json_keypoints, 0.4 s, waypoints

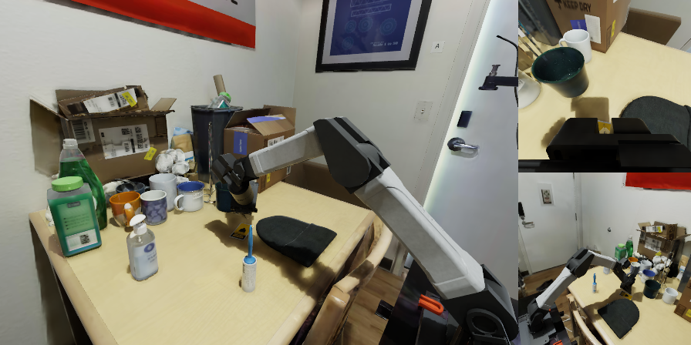R 557 -70 45, 39 -64 -66, -84 -54 2, 0. Camera 107 409 425, 61 -72 -33, -75 -66 5
{"arm": {"points": [509.3, 7.0, 123.8, 565.1, -64.9, 45.0, 548.3, -75.7, 45.4]}}

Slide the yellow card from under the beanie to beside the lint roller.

{"arm": {"points": [515.9, 3.7, 97.1, 574.0, -65.0, 17.0, 557.5, -76.3, 17.2]}}
